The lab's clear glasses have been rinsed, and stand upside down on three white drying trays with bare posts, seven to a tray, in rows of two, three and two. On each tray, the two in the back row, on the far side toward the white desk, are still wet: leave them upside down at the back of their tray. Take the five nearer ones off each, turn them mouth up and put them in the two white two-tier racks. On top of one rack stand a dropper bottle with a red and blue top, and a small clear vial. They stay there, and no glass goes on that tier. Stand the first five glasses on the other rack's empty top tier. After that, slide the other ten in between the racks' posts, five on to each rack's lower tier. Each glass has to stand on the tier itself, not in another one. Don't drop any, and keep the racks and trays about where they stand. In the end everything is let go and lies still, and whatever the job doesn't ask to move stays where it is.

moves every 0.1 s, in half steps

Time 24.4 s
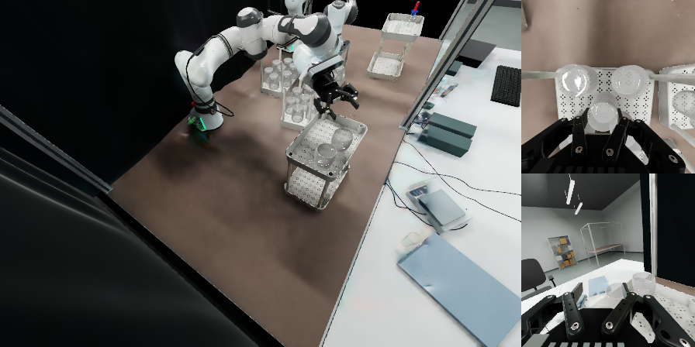C555 R570620396538515409409524466081e485605530 L597690583500600500443500418060e593559684

R535486627534484446500 L500470500500500500460
R536484632537480445500 L500426500500500500460
R536484632534480446500 L499396502
R539494632534480446500 L499366502
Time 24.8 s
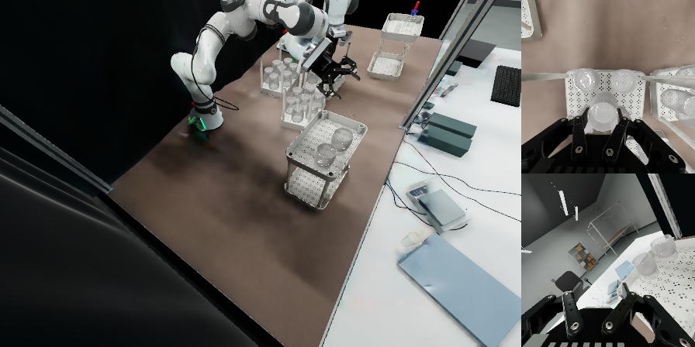C555 R579615424557518420433567467081e470589544 L597675583501600499444500417060e586554689

R544502632534478446500 L498360503
R544510632536478447507e417424523 L499356497498502503490
R541510628538480450507e422422503 L501358491497502505490
R542506626533480459506 L507366467486502513490
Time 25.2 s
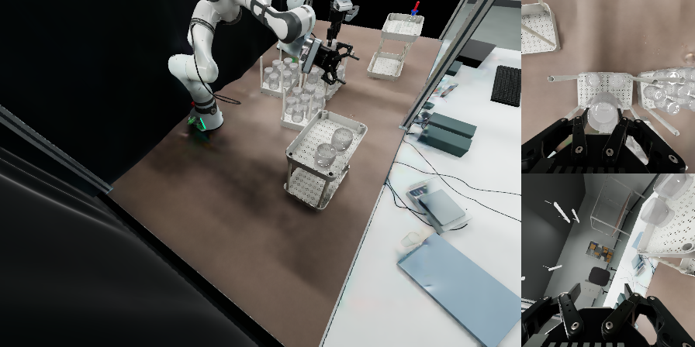C555 R589616451574512434468593482088e455576549 L598645581499600496443496418060e574548696

R546506631527478465500 L517374447477500519490
R546504636524478470500 L530400416462500529490
R543500634521478473500 L535418400455502534490
R537496619516480477500 L538446376442502540490
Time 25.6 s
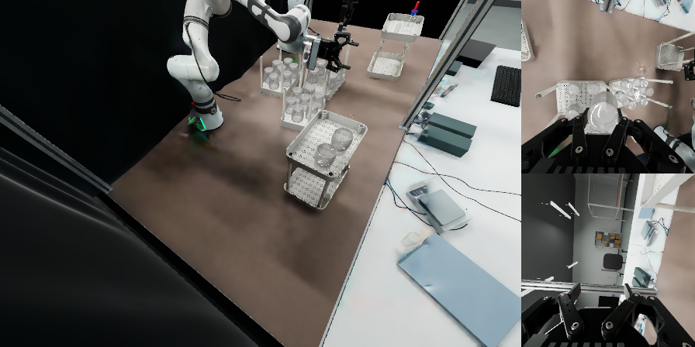C555 R598615479585504448492600495088e447571549 L604625563480593468448462423060e579549696

R533498602511482481500 L541464374439500541490
R522500569509488489500 L541476371436500542490
R517500547504492493500 L538476372438500543490
R506502517 L541472371435500543490
